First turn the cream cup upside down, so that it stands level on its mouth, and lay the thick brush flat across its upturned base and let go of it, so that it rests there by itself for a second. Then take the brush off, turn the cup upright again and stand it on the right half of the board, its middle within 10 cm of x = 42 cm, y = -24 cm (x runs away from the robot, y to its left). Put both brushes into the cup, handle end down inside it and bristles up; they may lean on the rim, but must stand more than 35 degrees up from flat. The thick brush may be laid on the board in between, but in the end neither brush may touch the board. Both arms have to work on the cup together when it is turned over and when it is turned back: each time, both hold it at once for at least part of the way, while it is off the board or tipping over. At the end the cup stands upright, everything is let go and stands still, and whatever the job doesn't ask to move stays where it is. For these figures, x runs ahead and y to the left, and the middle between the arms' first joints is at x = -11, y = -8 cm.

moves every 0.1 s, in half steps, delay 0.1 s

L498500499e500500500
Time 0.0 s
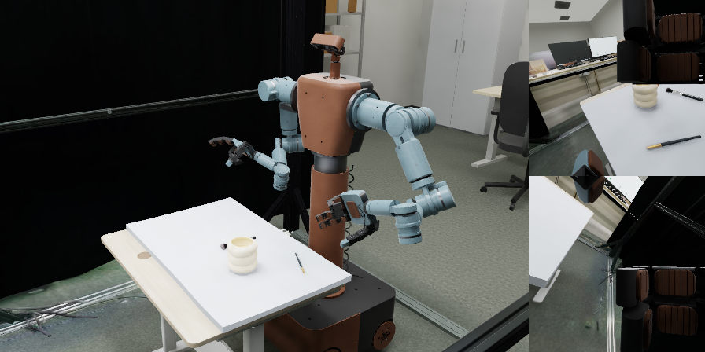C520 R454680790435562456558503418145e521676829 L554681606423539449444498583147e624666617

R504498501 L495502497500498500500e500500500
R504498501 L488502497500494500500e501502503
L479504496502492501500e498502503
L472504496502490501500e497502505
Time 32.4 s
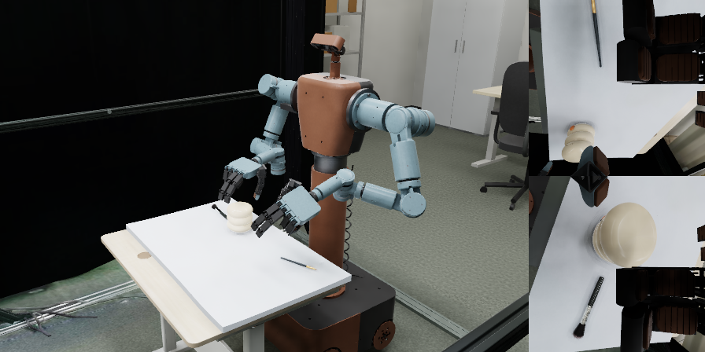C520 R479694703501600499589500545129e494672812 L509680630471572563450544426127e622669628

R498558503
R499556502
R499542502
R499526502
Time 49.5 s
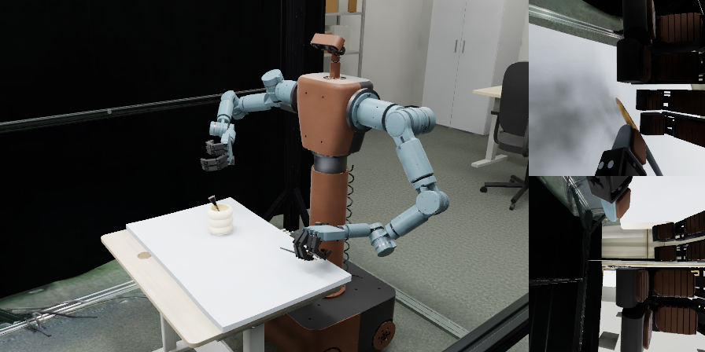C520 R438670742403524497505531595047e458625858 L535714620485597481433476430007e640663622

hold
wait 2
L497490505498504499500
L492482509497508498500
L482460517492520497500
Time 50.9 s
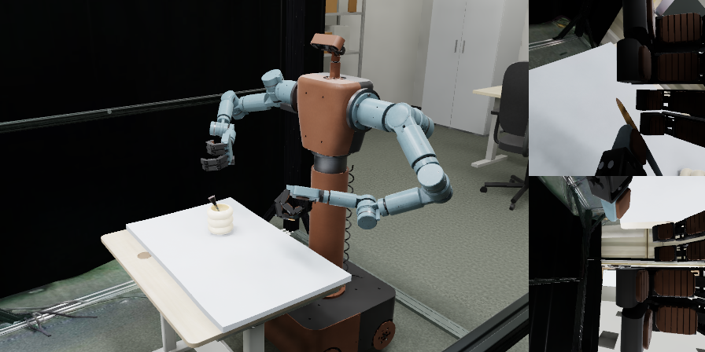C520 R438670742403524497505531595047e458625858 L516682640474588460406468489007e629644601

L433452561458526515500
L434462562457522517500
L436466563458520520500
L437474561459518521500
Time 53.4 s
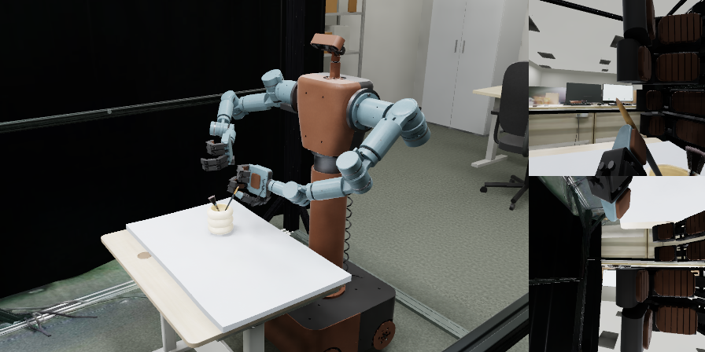C520 R438670742403524497505531595047e458625858 L468682686429503429435459564007e576646629

L477556530
L483540522
L489528517
L494512508502500501516
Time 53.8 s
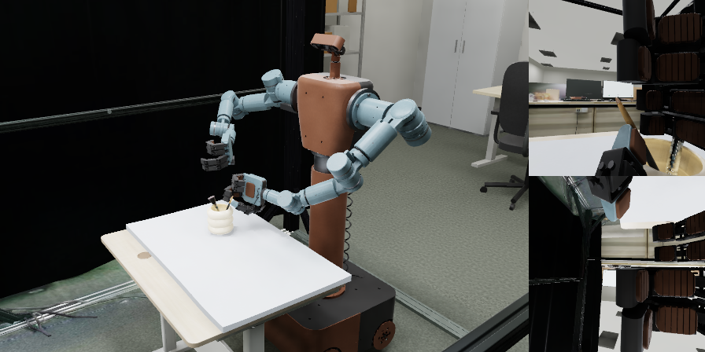C520 R438670742403524497505531595047e458625858 L464691690430504429434459563007e572650641

L499504502502500501516
L500500500500500500508
hold
hold
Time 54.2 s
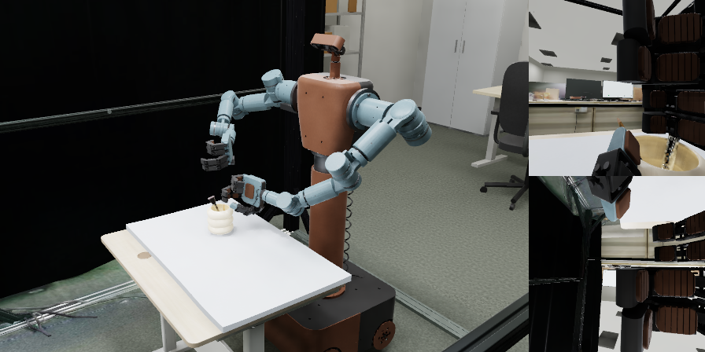C520 R438670742403524497505531595047e458625858 L464691691429504429435458563019e571650643

hold
L502500501500500500515
L503500502500500500515
L502500504500500500507
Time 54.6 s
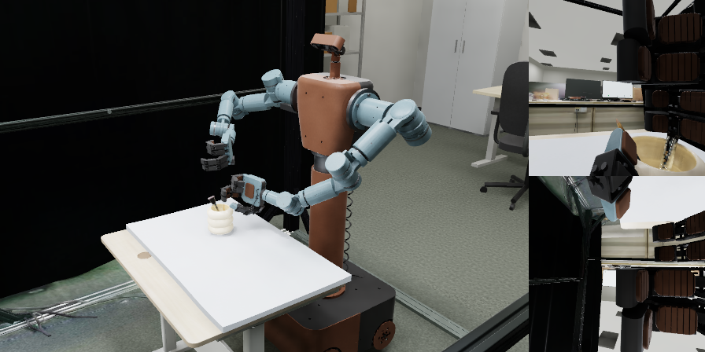C520 R438670742403524497505531595047e458625858 L464690692429504430435458563032e571650643

hold
hold
hold
L507494504
L512486508
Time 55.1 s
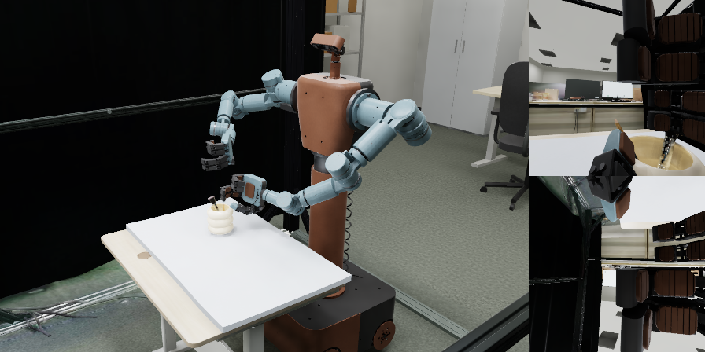C520 R438670742403524497505531595047e458625858 L465690692429503429435458563033e572650642

L525470519500500500510
L539458528500500500510
L560452536501500498510
L576448537501500498507
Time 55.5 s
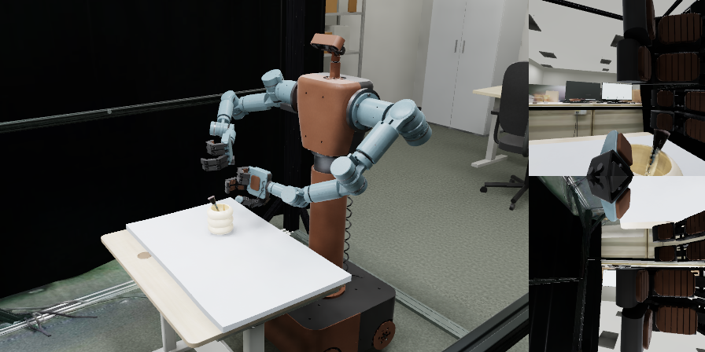C520 R438670742403524497505531595047e458625858 L473682698429503429435459564043e578653636

L574458530
L566472520
L547486512
L529492510
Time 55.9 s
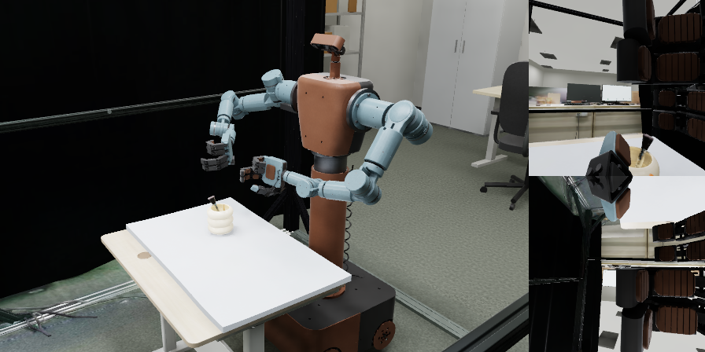C520 R438670742403524497505531595047e458625858 L487675703429503430435458564046e587659631

L512496503
hold
hold
hold
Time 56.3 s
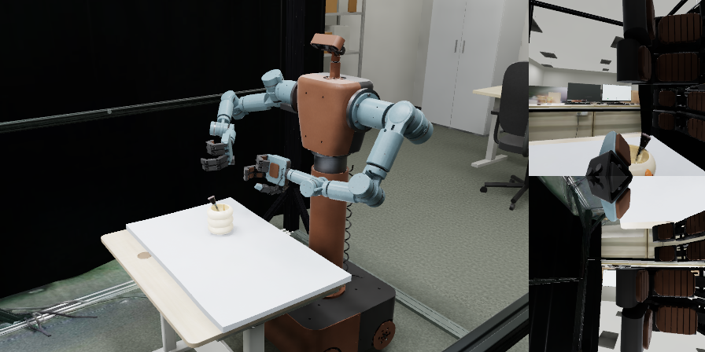C520 R438670742403524497505531595047e458625858 L488674703429504430435458563046e589660631

hold
hold
hold
hold
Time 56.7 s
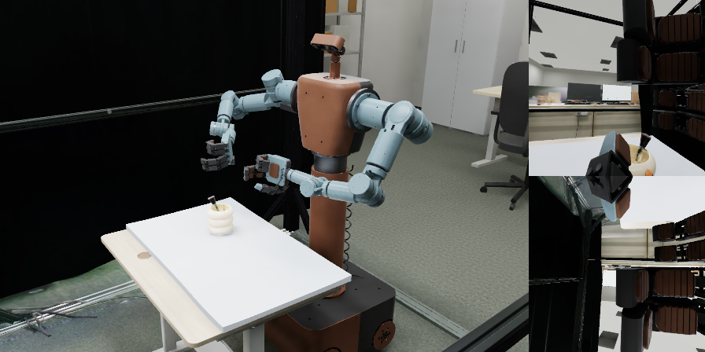C520 R438670742403524497505531595047e458625858 L488674703429504429435458563046e589660631

hold
hold
hold
hold
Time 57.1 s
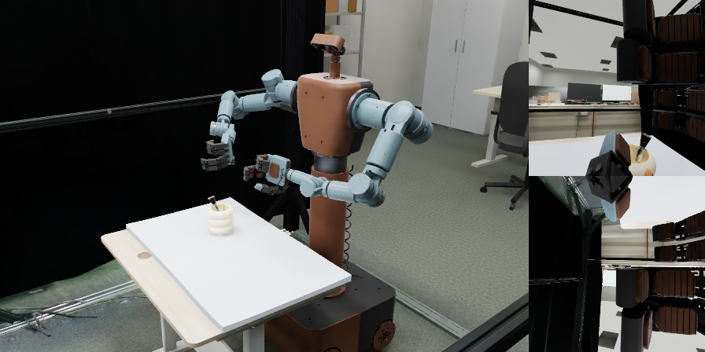C520 R438670742403524497505531595047e458625858 L488674703429504429435458563046e589660631

hold
hold
hold
hold
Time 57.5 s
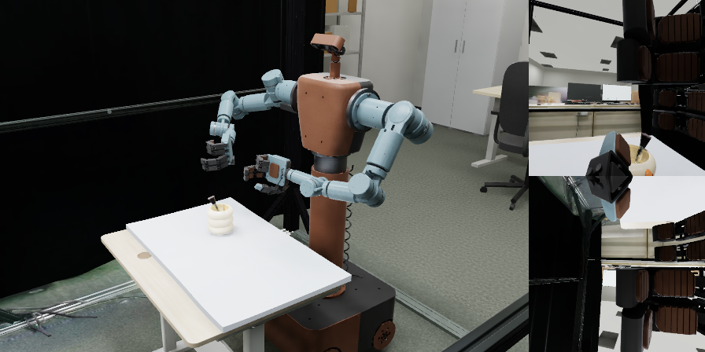C520 R438670742403524497505531595047e458625858 L488674703429504429435458563046e589660631

done
